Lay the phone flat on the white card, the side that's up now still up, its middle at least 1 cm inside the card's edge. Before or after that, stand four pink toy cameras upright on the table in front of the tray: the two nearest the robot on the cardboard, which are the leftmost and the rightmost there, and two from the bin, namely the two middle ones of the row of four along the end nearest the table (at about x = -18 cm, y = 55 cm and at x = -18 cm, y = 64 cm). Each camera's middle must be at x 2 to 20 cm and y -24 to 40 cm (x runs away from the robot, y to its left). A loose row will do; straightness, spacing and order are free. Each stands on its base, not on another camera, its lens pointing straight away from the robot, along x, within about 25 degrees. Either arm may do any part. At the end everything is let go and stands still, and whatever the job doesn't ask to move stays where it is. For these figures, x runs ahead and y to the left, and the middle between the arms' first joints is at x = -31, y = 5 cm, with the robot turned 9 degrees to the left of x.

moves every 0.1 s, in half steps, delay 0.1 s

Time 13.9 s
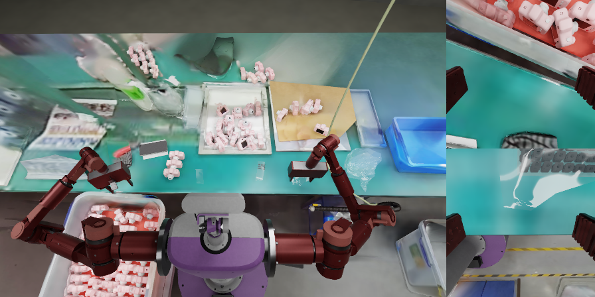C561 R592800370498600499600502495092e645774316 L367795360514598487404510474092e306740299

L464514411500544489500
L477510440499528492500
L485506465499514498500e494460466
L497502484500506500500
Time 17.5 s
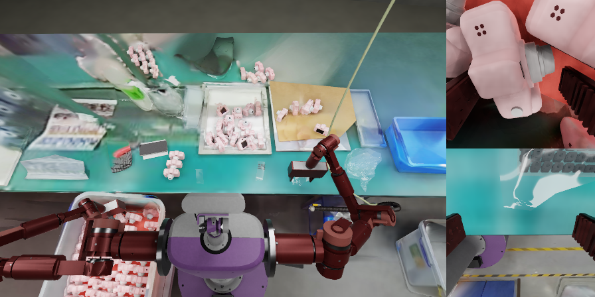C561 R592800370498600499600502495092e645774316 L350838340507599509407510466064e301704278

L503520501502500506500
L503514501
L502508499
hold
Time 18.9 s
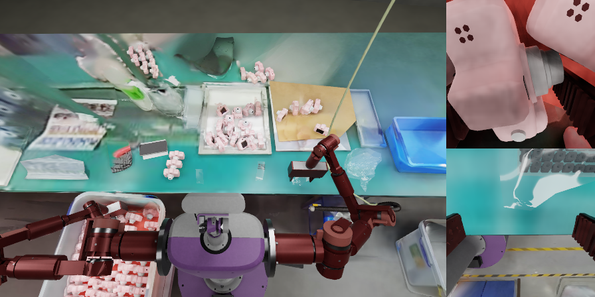C561 R592800370498600499600502495092e645774316 L350842340503599510406507465054e301708278

L500500500500500500494
L500500500500500500504
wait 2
L500496500
L500492500499500498500
L500478500500500494500
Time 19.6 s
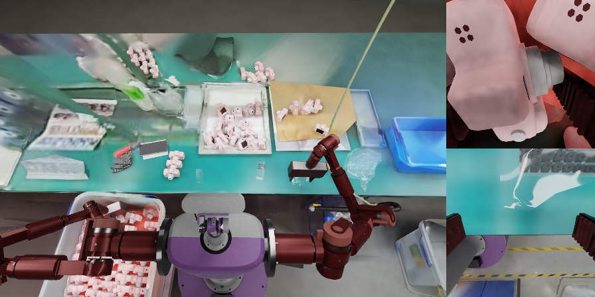C561 R592800370498600499600502495092e645774316 L350841340504599509406507465054e301707278

L500466500500500489500
L499446498496500489500
L499432496490500491500
L499410496481500494500
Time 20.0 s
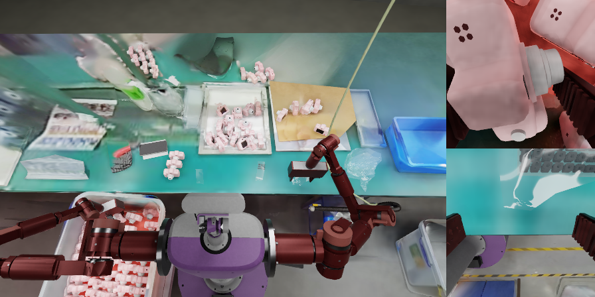C561 R592800370498600499600502495092e645774316 L350834340510599508407513466054e302699277

L499394496474500499500e501486491
L503380501473492503500e496510489
L501374497474486505500
L519388506480470503500
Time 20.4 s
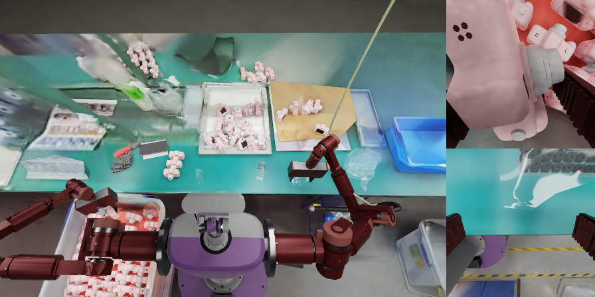C561 R592800370498600499600502495092e645774316 L350809339511599489408506461054e302699275

L533406514487456505500
L568434535490440508500e512722576
L593458554489428512500
L613474566492422513500
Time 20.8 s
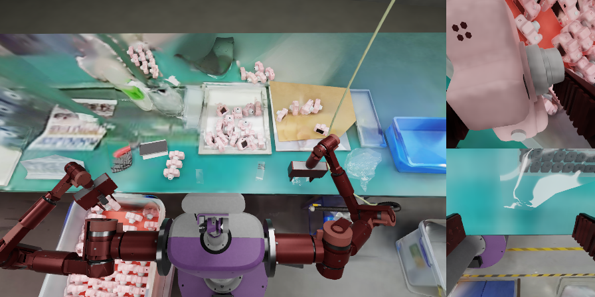C561 R592800370498600499600502495092e645774316 L356792341511598481427495432054e301729279

L617484567491418516500
L620490561493416517500
L618492558498416518500
L616496552500416517500
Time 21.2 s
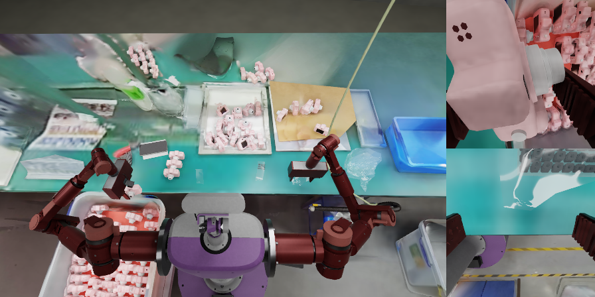C561 R592800370498600499600502495092e645774316 L383789356511598481493482402054e315752315

L616498550502416516500
L616498550503414516500
L617498550503414514500
L620500544502416512500
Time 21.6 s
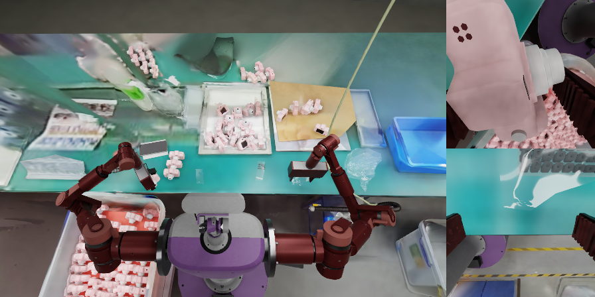C561 R592800370498600499600502495092e645774316 L408789366508599488559485420054e332757338

L618500541501420510500
L622502537501422508500
L630504537501424508500e621508565
L631506534500424506500
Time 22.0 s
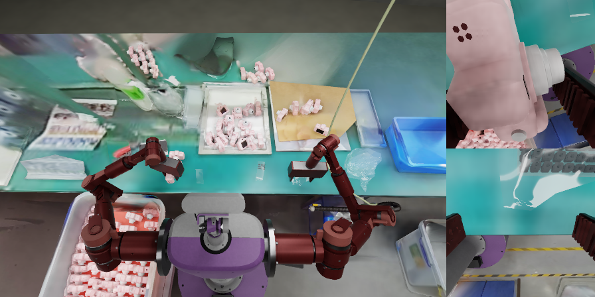C561 R592800370498600499600502495092e645774316 L433789375507600492596492472054e354758355

L630506532499424504500
L629506535499424504500
L629508535500424506500
L629512535500420506500
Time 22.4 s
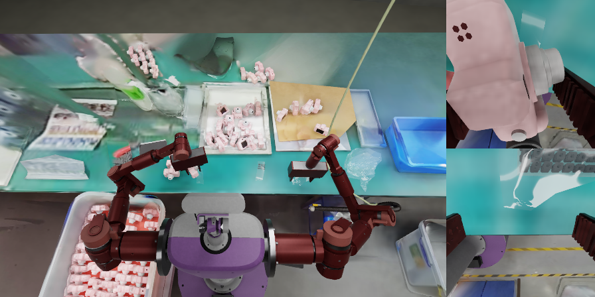C561 R592800370498600499600502495092e645774316 L460791382505600495595496532054e380758364

L628516537499418504500
L615526536499424503500
L601536534501430504500
L570544524501450504500
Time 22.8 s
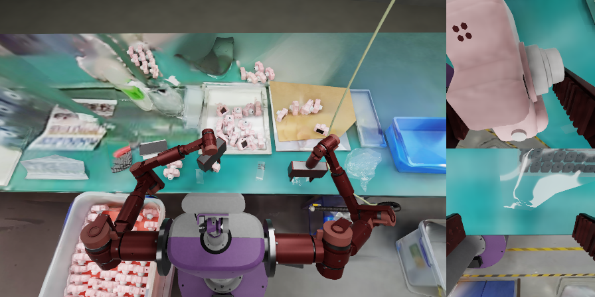C561 R592800370498600499600502495092e645774316 L485796390504600497560500580054e403756366

L543548512500472500500
L521538505500486500500
L504526501
L500512500
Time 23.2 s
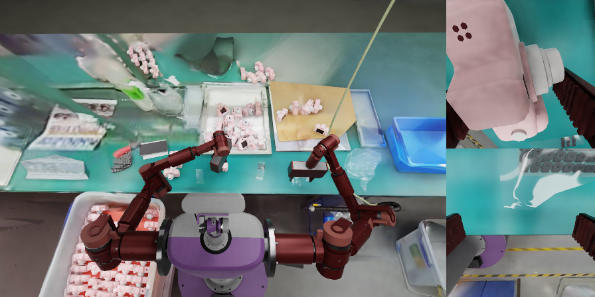C561 R592800370498600499600502495092e645774316 L493804393503600499543500590054e411757364

Le494492506
Le494490506
hold
hold
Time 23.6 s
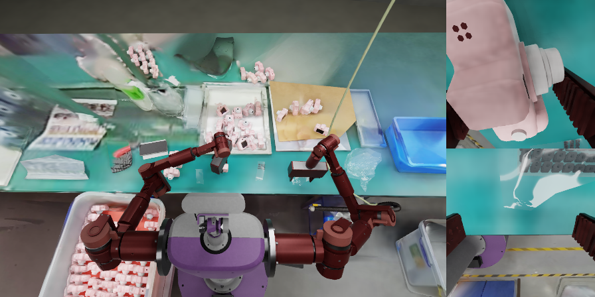C561 R592800370498600499600502495092e645774316 L494806393503600498543500590054e411757365

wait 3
L500506500
L500512500
L501522497
L501532497
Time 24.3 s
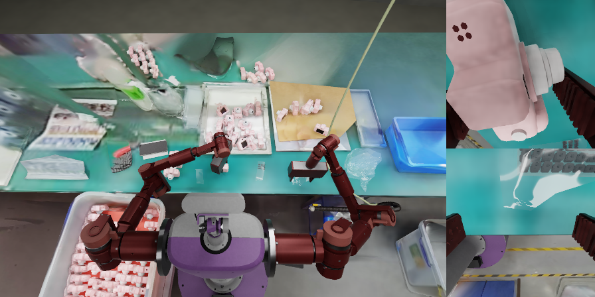C561 R592800370498600499600502495092e645774316 L494807393504600499543500590054e410757364

L500528500
L500520500500502500500e491496503
L500512500e490490508
L498506501
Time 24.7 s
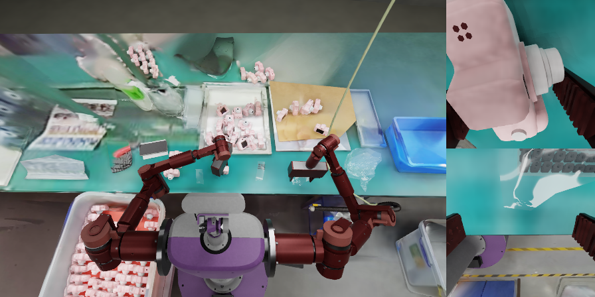C561 R592800370498600499600502495092e645774316 L494812392503600498543500590054e409759364

hold
hold
hold
hold
L500500500500500500524
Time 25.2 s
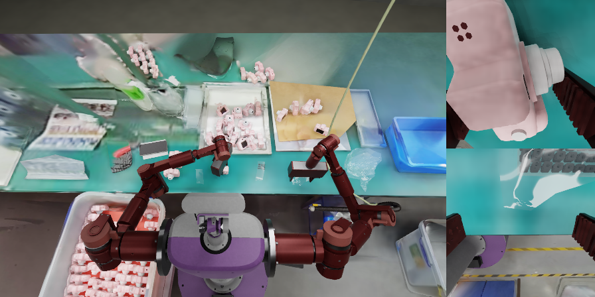C561 R592800370498600499600502495092e645774316 L494813393503600499543500590053e409758364

L500500500500500500524
L500500500500500500508
hold
hold
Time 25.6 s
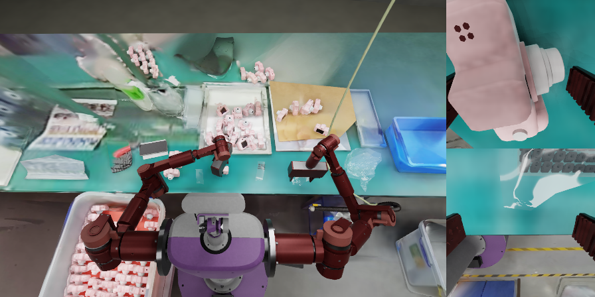C561 R592800370498600499600502495092e645774316 L494813393503600499543500590077e409758364

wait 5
L500494500500500500515
L500488500500500500515
L500472500
L500456500
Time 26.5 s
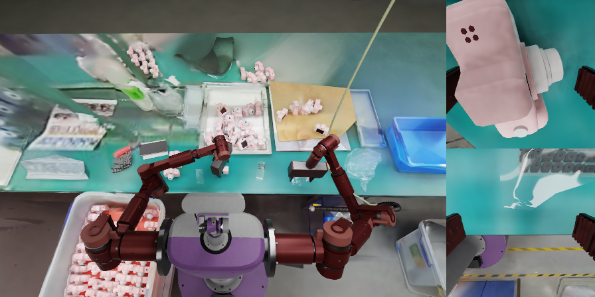C561 R592800370498600499600502495092e645774316 L494811393503600499543500590092e409757365

L496438501499504498500
L496428499499506498500
L475436490497524499500e478462521
L457446481497542499500e460470519
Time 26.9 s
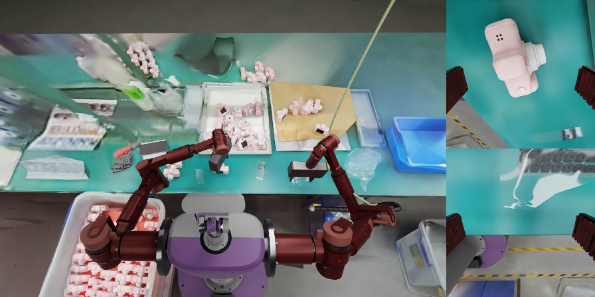C561 R592800370498600499600502495092e645774316 L492799392504600497549500587092e407752367

L431466474497562499500
L418484461496580495500
L404496462495582493500
L395500461494584494500
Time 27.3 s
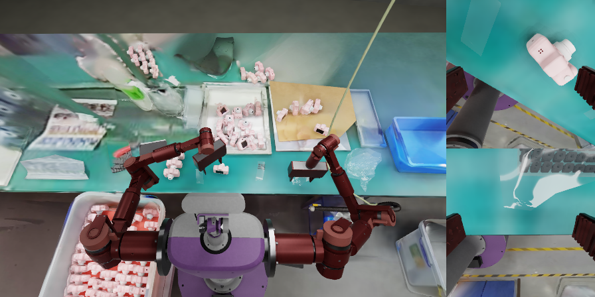C561 R592800370498600499600502495092e645774316 L478792385504600493586500552092e394750369

L389500461495586491500
L387500462494586489500
L384502461494584489500
L384502461496584489500e402524456
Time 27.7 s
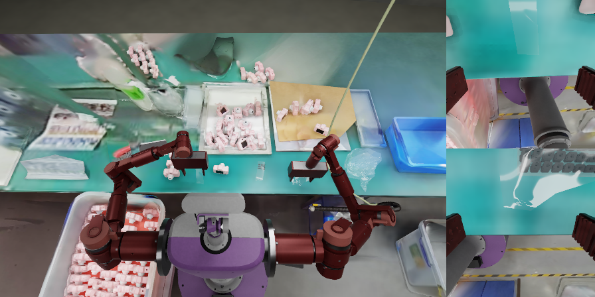C561 R592800370498600499600502495092e645774316 L454792377505599486599494487092e372753365

L387502462495584487500e405524449
L389502461495584485500
L396500458494582483500
L402502456496582482500
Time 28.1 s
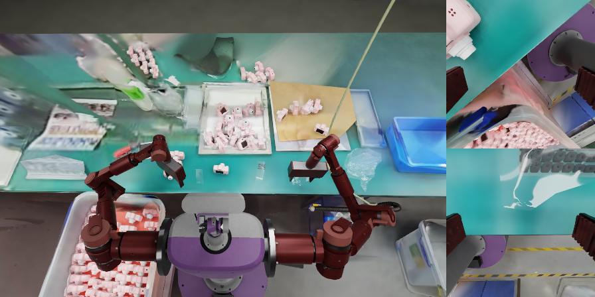C561 R592800370498600499600502495092e645774316 L431792369505598480568482429092e352757355

L408502456495582480500
L412500455495582480500
L416500456496582478500
L418502455496580476500
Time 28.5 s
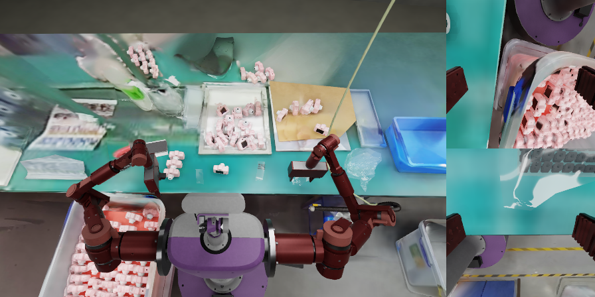C561 R592800370498600499600502495092e645774316 L412792360505597474508474404092e336757342

L417502453496580476500
L418502455496582476500
L423502455495580474500
L426504452494578472500
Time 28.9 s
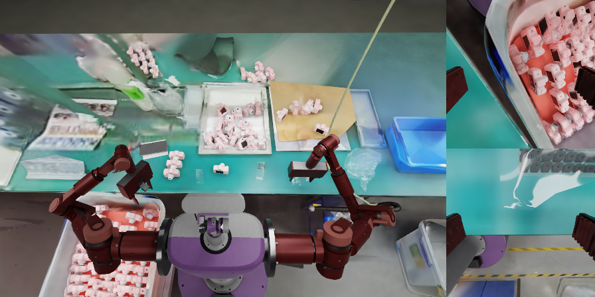C561 R592800370498600499600502495092e645774316 L397792351505595469451476416092e324757329

L428506451496578472500
L428506451496580470500
L433512454496574472500
L440520456499568473500
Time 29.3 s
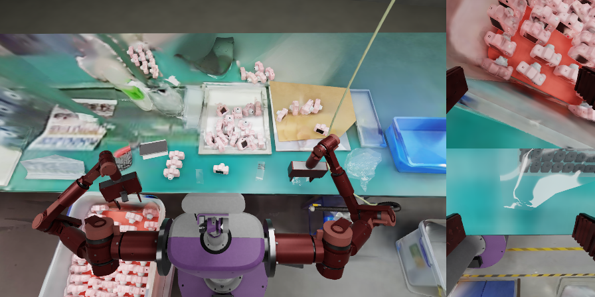C561 R592800370498600499600502495092e645774316 L379793340506593463405494470092e314753310

L454548467502550480500e469472426
L469574477502532489500
L483596487507522495500
L494608494513516500500
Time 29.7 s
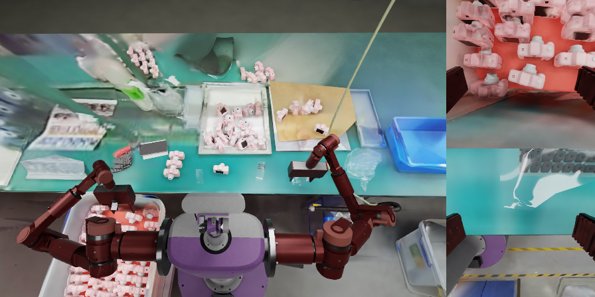C561 R592800370498600499600502495092e645774316 L371805335505593463400507505092e308749296

L498596494513516500500
L498580494510518499500e504514469
L499550496506514498500e505518479
L502528495504508499500
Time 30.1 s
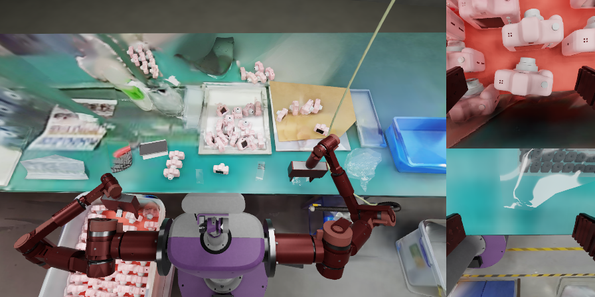C561 R592800370498600499600502495092e645774316 L370823334502596471402507518092e308749289

L500512500
hold
hold
hold
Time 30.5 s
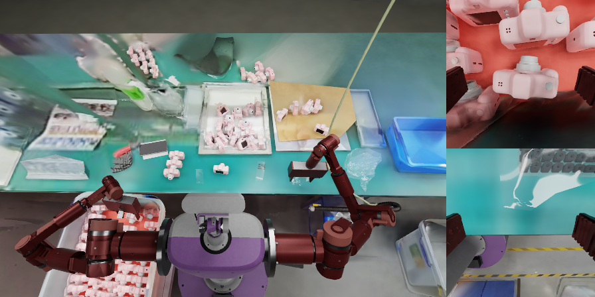C561 R592800370498600499600502495092e645774316 L370826334501596473402507520092e308751288

L500504500
L500510500501502504500
L498522501503502508500
L498530501505504509500
L500532500506504506500
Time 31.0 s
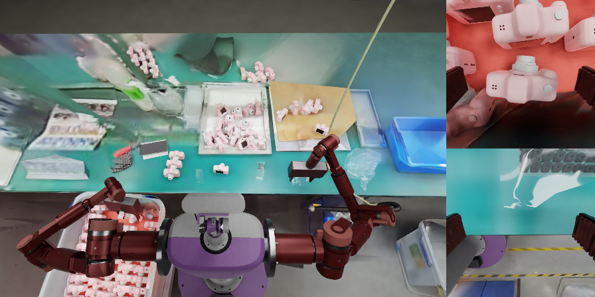C561 R592800370498600499600502495092e645774316 L370828334498596474402504521092e309751289

L500530500505504502500e508518487
L499528498504502501500e506516481
L501528497506500498500
L499526498506500498500
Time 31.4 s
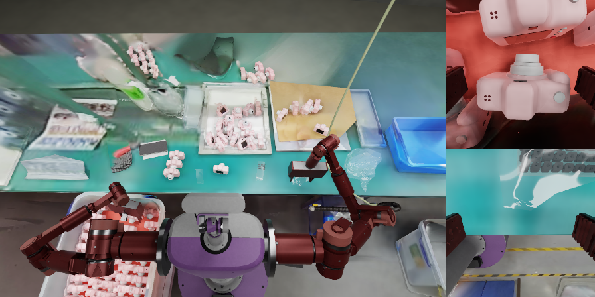C561 R592800370498600499600502495092e645774316 L370835334495598479403501524092e310754286

L500524500506500500500
L499516498
L501510497e507514489
L500504500e507514491
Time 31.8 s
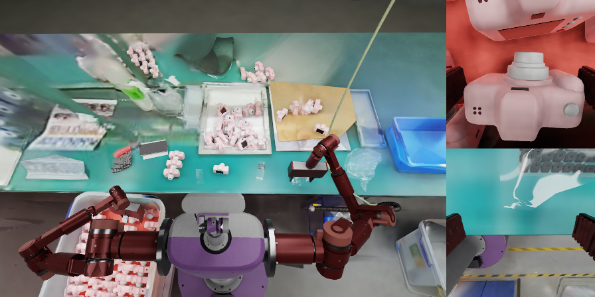C561 R592800370498600499600502495092e645774316 L370839334496598482403500524092e310754284

hold
hold
hold
L500502500500500500494
L500500500500500500494
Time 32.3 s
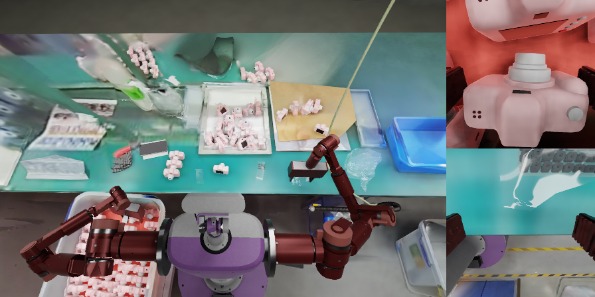C561 R592800370498600499600502495092e645774316 L370840334496598482403500524092e310755283

L500500500500500500489
L500500500500500500489
L500500500500500500489
L500500500500500500494
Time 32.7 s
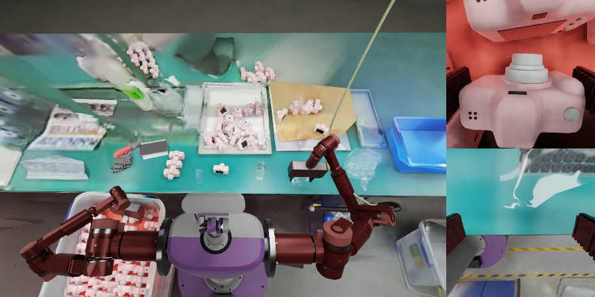C561 R592800370498600499600502495092e645774316 L370840334496598482403500524083e310755283

L500500500500500500494
L500500500500500500494
L500500500500500500504
hold
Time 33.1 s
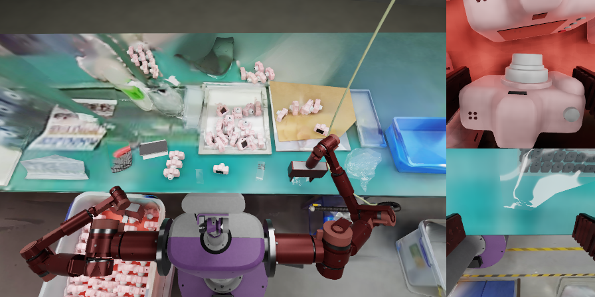C561 R592800370498600499600502495092e645774316 L370840334496598482403500524082e310755283

hold
L500496500
L500492500
L500480500496500499500
L500470500492500501500
L501452502490494501500e510522518
L503438501487490500500e512524521
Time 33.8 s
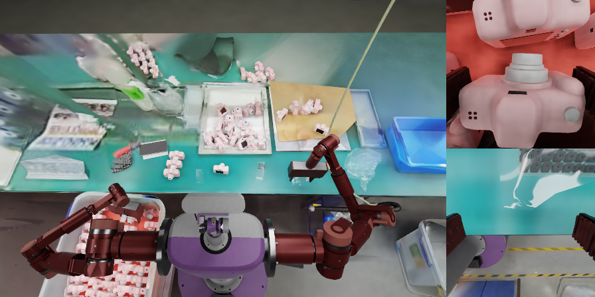C561 R592800370498600499600502495092e645774316 L369835333495597477403500523082e311756285

L503418501485482501500
L501402502484476503500
L501392504486478503500
L501382504489478504500
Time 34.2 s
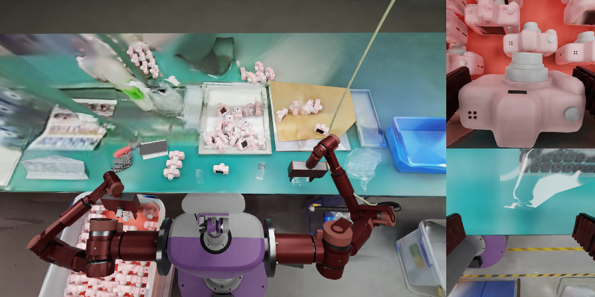C561 R592800370498600499600502495092e645774316 L369816333497594466400501509082e313759292

L509388514493468509500
L519396523496462512500
L541424545506448517500e508472582
L558452567514436522500e510464588
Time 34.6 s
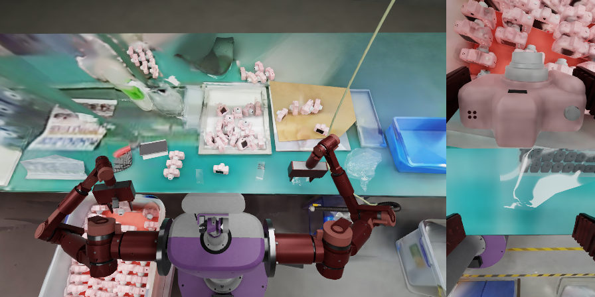C561 R592800370498600499600502495092e645774316 L373794336500592461402492481083e316760307

L571472579519428525500
L583484585521422524500
L586492580520420520500
L586496575519420519500e543486580
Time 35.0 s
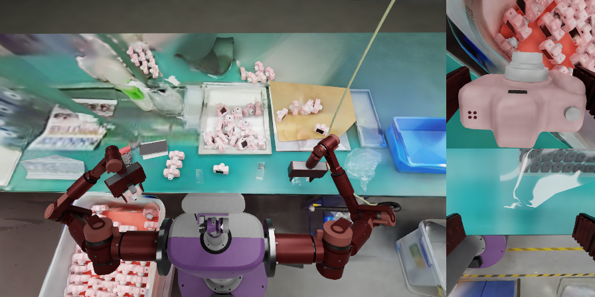C561 R592800370498600499600502495092e645774316 L388789352501596474432482429083e322757325

L587498571521418516500e546484575
L586496569522418513500
L590500563518420508500
L596502561517422505500
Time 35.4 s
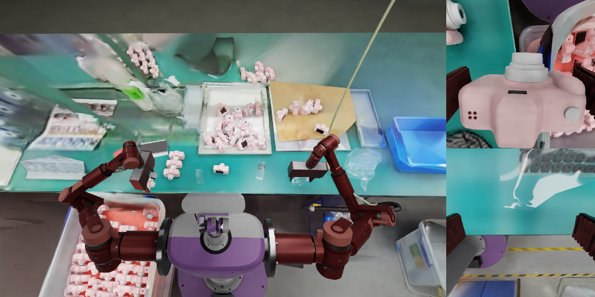C561 R592800370498600499600502495092e645774316 L406789367502599489491489401083e334756341

L606504558516424503500
L611506554517424500500
L614508553516426497500
L616508552515426495500
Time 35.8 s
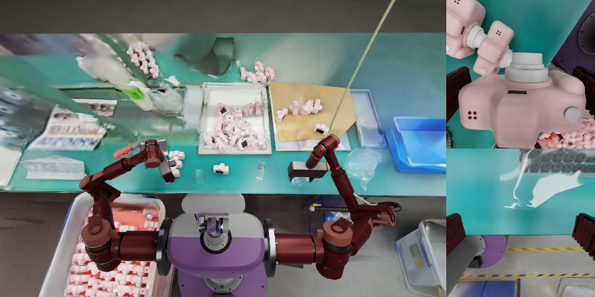C561 R592800370498600499600502495092e645774316 L429790380503600502550501413083e351758354

L612510553516424492500
L609512557516424490500
L593522554513430489500
L581532550512436487500
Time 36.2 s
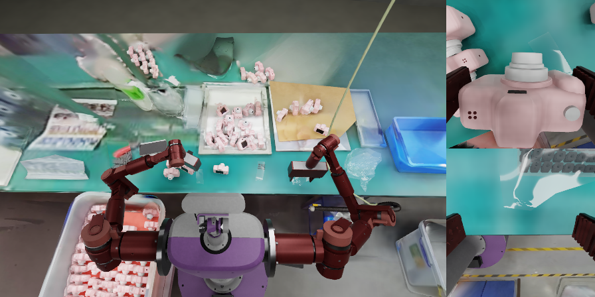C561 R592800370498600499600502495092e645774316 L452793392504599516590503456083e371761361

L554542532509456490500e549536489
L528546518505476496500e526534482
L515538505501488497500
L505524502
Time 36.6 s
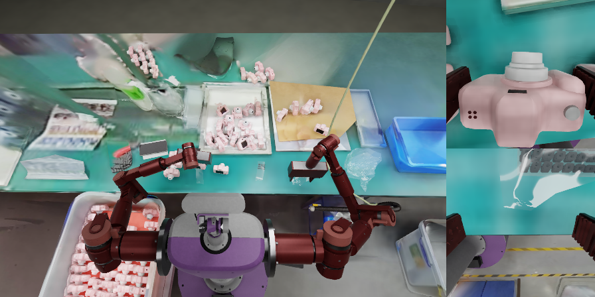C561 R592800370498600499600502495092e645774316 L461801398504597522599500484083e380766360

L500510500
hold
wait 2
L500508500
L500512500
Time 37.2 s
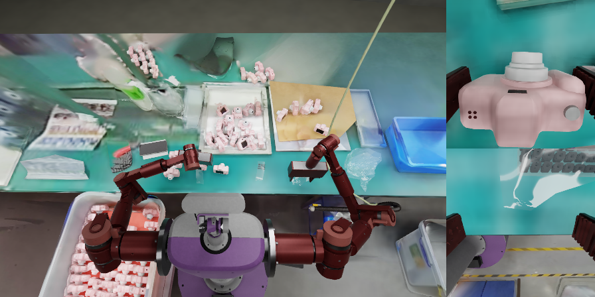C561 R592800370498600499600502495092e645774316 L462803398504597522599499484083e380767359

L500524500
L500534500
L499530498
L499520498500502500500
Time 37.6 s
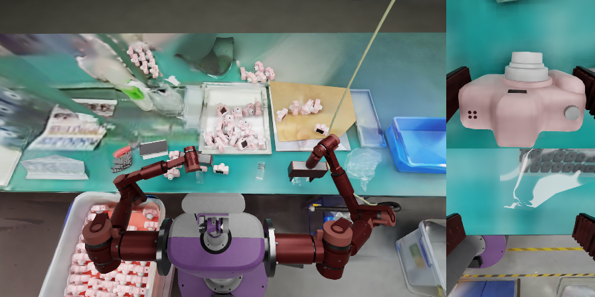C561 R592800370498600499600502495092e645774316 L462807398504597523599499485083e379769357

L500512500
L498506501
hold
hold
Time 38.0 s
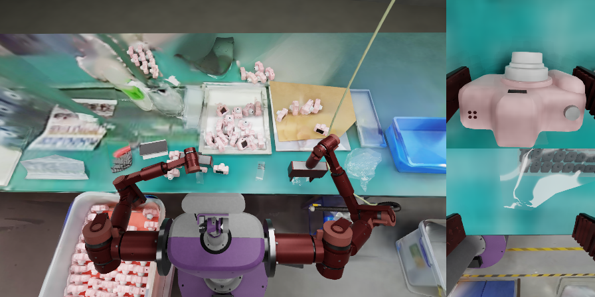C561 R592800370498600499600502495092e645774316 L462810398505597523599499484083e379770356

hold
hold
L500500500500500500514
L500500500500500500511
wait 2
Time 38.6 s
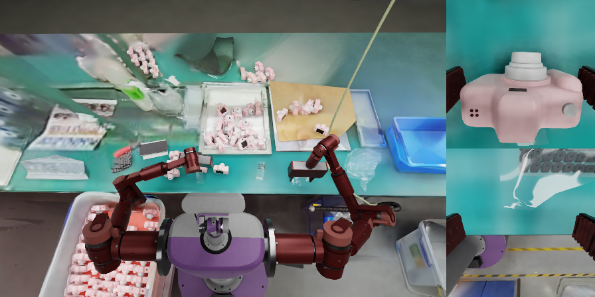C561 R592800370498600499600502495092e645774316 L462810398505597523599499484092e379770356

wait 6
L502496499
L499490498
L499472496
L501458496
L499440496
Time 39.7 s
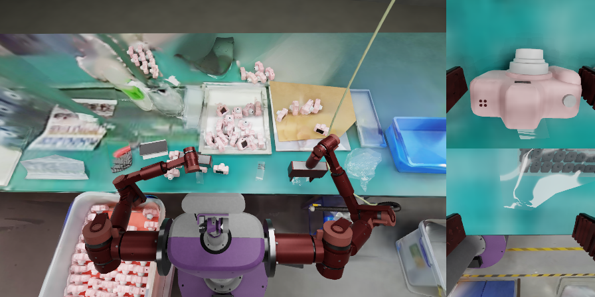C561 R592800370498600499600502495092e645774316 L461809398504597522599500484092e379769357

L494428494498500501500
L473430489488500502500
L452436483482500502500
L435454479477500502500
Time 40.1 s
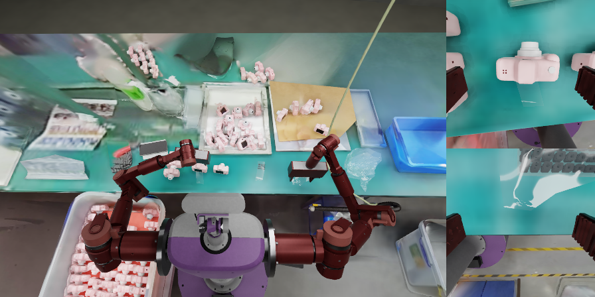C561 R592800370498600499600502495092e645774316 L458793395503599516599500483092e380764361

L427472475473500503500
L445484482480500503500
L467490491490500501500e468476505
L485496495e477478506
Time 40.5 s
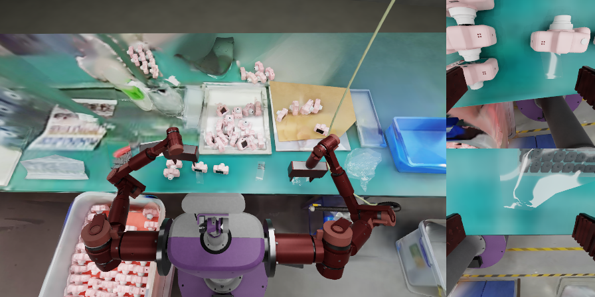C561 R592800370498600499600502495092e645774316 L445788391501600501599499483092e375761362

L494498502
hold
hold
hold
R499494503500500500487
